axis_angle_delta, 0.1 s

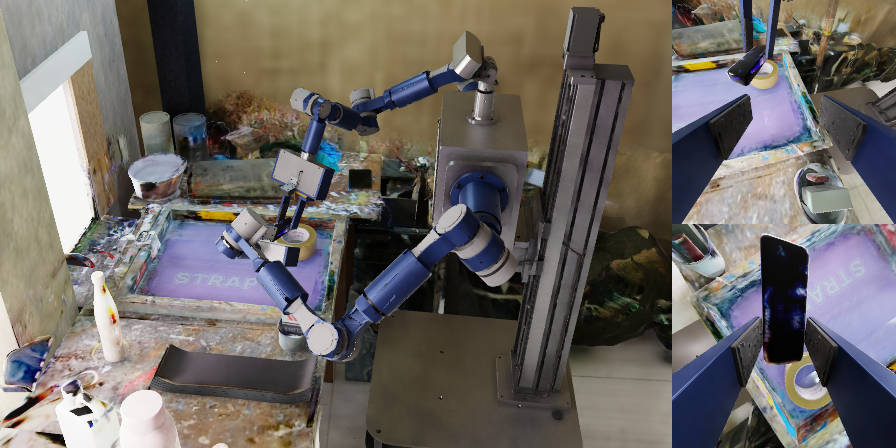R 457 -50 298, 25 35 -90, 86 -52 4, 38. L 438 120 327, -17 -79 -59, -98 20 0, 66. Camera 110 1492 1367, 12 -82 -56, -99 -14 0

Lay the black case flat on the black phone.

right position: 3.9 -3.6 1.3; rotation: 0.20 -0.06 -0.98 15.4; gripper: 1.8
left position: 0.0 0.0 0.0; gripper: 6.6
